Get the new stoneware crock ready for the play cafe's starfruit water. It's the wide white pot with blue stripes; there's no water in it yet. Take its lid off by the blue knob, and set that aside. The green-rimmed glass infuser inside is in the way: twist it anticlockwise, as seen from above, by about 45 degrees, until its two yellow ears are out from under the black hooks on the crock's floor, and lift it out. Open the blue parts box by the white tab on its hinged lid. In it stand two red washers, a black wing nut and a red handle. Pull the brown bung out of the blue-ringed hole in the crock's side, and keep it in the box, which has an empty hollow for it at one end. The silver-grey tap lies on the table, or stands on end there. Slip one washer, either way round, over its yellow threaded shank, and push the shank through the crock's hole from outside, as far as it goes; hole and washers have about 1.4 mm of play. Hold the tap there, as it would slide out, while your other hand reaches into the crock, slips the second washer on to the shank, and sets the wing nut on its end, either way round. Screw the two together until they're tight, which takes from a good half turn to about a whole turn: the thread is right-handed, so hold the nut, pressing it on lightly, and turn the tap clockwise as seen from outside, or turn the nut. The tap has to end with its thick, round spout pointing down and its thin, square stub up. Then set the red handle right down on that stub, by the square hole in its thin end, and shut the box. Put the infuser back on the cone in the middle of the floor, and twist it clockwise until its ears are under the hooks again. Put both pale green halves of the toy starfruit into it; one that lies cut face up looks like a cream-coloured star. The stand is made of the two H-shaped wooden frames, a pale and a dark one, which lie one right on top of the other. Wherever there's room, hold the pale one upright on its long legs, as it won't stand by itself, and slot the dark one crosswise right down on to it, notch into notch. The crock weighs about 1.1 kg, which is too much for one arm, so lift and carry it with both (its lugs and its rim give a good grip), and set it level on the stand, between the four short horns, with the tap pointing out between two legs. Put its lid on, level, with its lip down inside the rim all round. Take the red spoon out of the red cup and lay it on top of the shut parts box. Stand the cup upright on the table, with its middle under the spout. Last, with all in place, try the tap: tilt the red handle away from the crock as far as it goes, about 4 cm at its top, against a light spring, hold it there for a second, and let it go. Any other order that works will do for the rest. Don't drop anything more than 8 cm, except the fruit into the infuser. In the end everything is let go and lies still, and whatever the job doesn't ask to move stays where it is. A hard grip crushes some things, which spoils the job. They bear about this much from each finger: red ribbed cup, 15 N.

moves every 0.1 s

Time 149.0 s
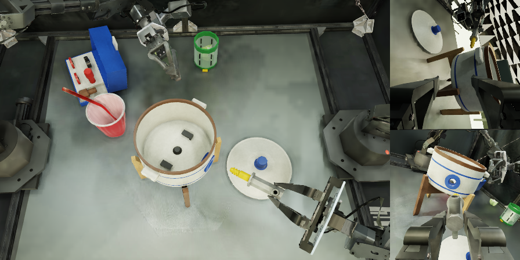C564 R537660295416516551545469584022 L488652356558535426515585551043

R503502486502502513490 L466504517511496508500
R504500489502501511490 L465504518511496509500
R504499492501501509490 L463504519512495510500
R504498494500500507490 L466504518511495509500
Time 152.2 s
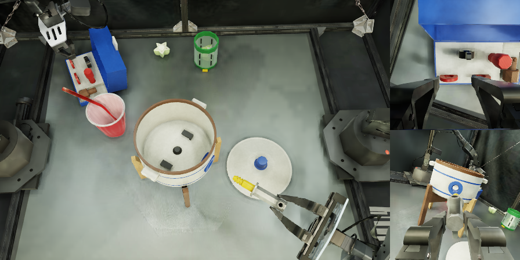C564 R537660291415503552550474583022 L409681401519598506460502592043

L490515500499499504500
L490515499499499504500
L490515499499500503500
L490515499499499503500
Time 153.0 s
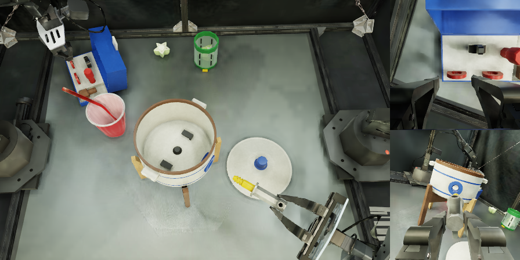C564 R537660291415503552550474583022 L405685402515598509460498592043

L496510496498499502500
L496509497498499502500
L496509496497499502500
L497507497
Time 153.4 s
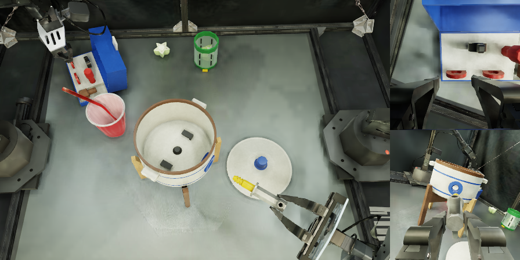C564 R537660291415503552550474583022 L404686402514599508461499592043

L498504498
L499502499
hold
hold
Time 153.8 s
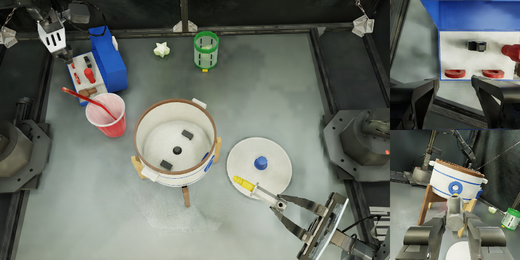C564 R537660291415503552550474583022 L404687401514599507460499592043

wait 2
L500502500500500500507
L500506500500500500507
L500511500
L500513499
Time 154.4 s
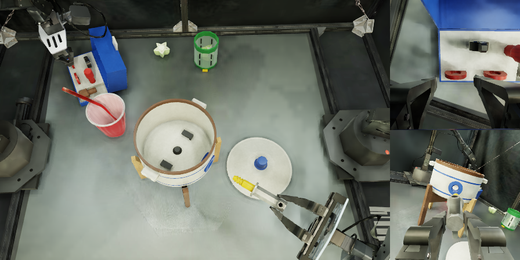C564 R537660291415503552550474583022 L404689401513599507459499591049

L500511499
L500509500
L501509499
L500509499
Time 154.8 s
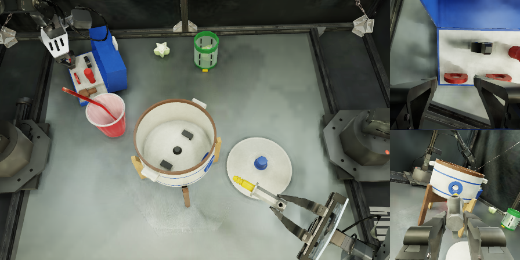C564 R537660291415503552550474583022 L404692401513599507459499591049

L501507500
L500506500
L500507499
L500505499
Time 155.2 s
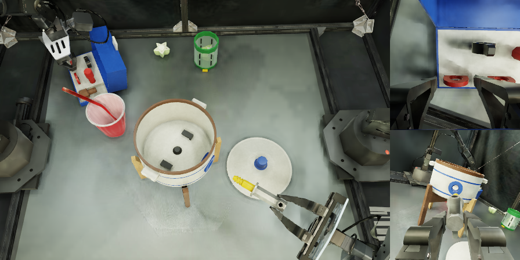C564 R537660291415503552550474583022 L404695401513599507459499591049

L501502499
hold
hold
L500501499500501500460
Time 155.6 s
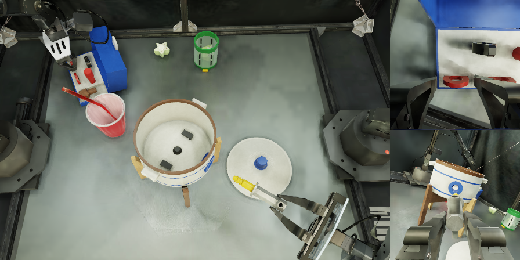C564 R537660291415503552550474583022 L404695401513599507459499591043

L500501500501501500460
L501500500500501500464
L500500500500501500465
L500500500500501500465
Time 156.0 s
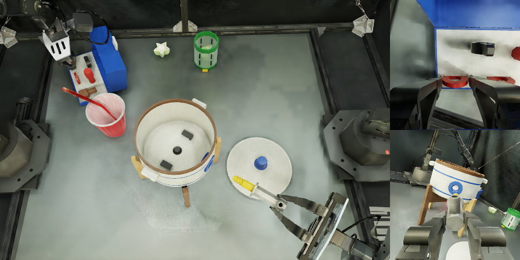C564 R537660291415503552550474583022 L404695401514599507459499591035

L500500500500501500466
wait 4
L500499500
L500498500
L500495500
L500492500
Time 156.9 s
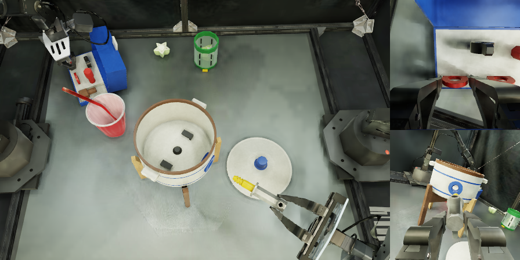C564 R537660291415503552550474583022 L404695401513599506460500592035

L500487501
L501484502
L502478504
L502472506
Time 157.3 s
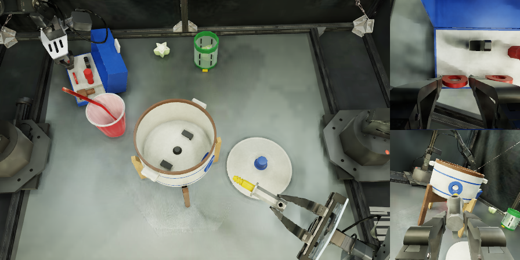C564 R537660291415503552550474583022 L403692399513599504460501592035

L504468503503501500490
L507465502504502500490
L515463493504507501490
L523462484504511503490
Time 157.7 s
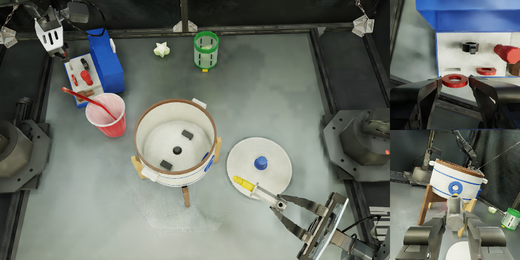C564 R537660291415503552550474583022 L405681398511599505465499594035

L531457476505516504490
L535454470505519505490
L536453467506521506490
L536452466508521506490
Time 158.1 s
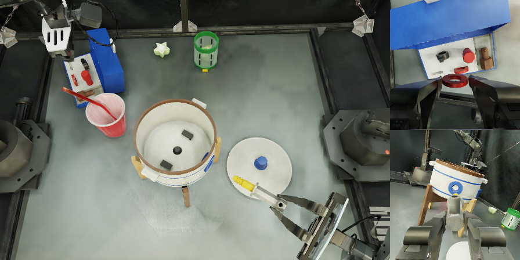C564 R537660291415503552550474583022 L416667388505600508487493599035

L536453465508521505490
L535452465509520505490
L535452465509519504490
L535452464510518504490
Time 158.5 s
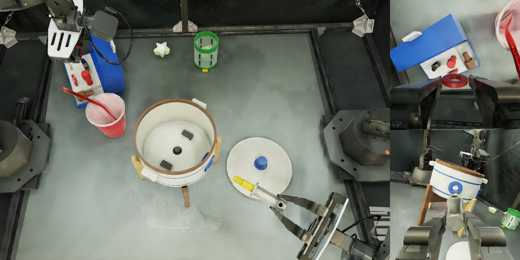C564 R537660291415503552550474583022 L427653376500599516513485598035

L535452464510517503490
L535452463511516502490
L536456463511514501490
L538461461511513501490
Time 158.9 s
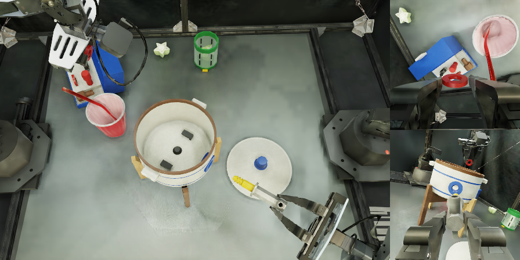C564 R537660291415503552550474583022 L440638364500596527533474591035

L535472464510512500490
L532481466510511498490
L530486470509510497490
L530490469509510497490
